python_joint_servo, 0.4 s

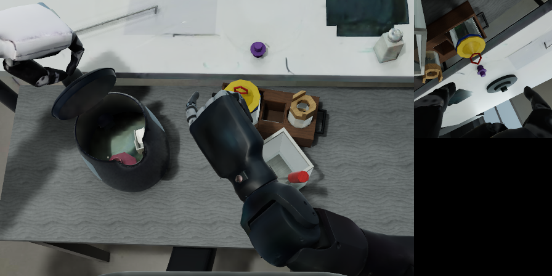R joints -36 -10 52 -27 -101 8 54, 418 44 130, 68 -7 -73, 45 82 35, 78, tips -1 85 171, -5 179 178, -10 98 117, -31 99 119, -48 100 120. L joints -67 68 -54 2 1 -15 -38, 458 267 192, -11 -4 -99, 67 -74 -4, 0, tips -7 119 155, -7 148 163, 8 110 110, 33 113 109, 41 115 111. Camera 148 -3 849, 31 9 -95, 5 -100 -8
right.servo_j([-0.635, -0.177, 0.908, -0.478, -1.757, 0.148, 0.936])
right.gripper.move(0.078)
right.move_thumb(-0.001, 0.085, 0.171)
right.move_index(-0.005, 0.179, 0.178)
right.move_middle(-0.010, 0.098, 0.117)
right.move_ring(-0.031, 0.099, 0.119)
right.move_little(-0.048, 0.100, 0.120)
left.servo_j([-1.164, 1.188, -0.950, 0.037, 0.015, -0.262, -0.667])
left.gripper.move(0.000)
left.move_thumb(-0.007, 0.119, 0.155)
left.move_index(-0.007, 0.148, 0.163)
left.move_middle(0.008, 0.110, 0.110)
left.move_ring(0.033, 0.113, 0.109)
left.move_little(0.041, 0.115, 0.111)

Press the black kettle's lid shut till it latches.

right.servo_j([-0.537, -0.177, 0.703, -0.500, -1.698, 0.131, 0.924])
right.gripper.move(0.084)
right.move_thumb(-0.001, 0.086, 0.171)
left.move_thumb(-0.007, 0.118, 0.155)
